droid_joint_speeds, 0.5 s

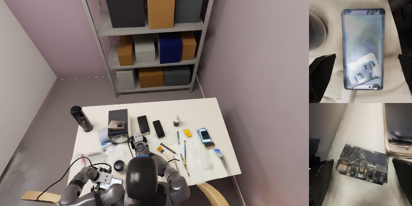R joints -68 12 63 71 69 1 -27, 388 70 10, 78 21 -59, 25 -97 0, 72. L joints -99 120 -127 -18 -12 -24 -53, 112 242 72, -12 -35 -93, -96 28 2, 77. Camera -107 -44 1135, 57 -1 -82, -6 -100 -3

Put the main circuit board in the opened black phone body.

[0.07, -0.16, 0.02, -0.30, 0.00, 0.06, -0.11, 0.11, 0.00, 0.00, 0.00, 0.00, 0.00, 0.00, 0.00, 0.04]
